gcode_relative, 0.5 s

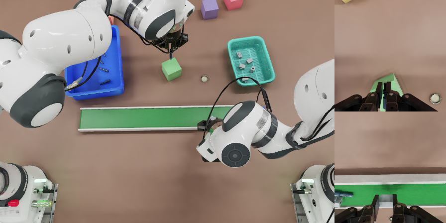R 228 -152 62, 53 1 -85, -1 100 0, 23. L 503 4 116, 5 1 -100, 4 -100 0, 8. Camera -86 0 1038, 34 2 -94, 0 -100 -2

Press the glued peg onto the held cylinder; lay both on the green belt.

T1 G91 G1 X1.7 Y1.7 Z-9.2 A0.0 B0.0 C0.0 S0.0
T2 G91 G1 X-0.3 Y-0.2 Z0.0 A0.0 B0.0 C0.0 S0.4
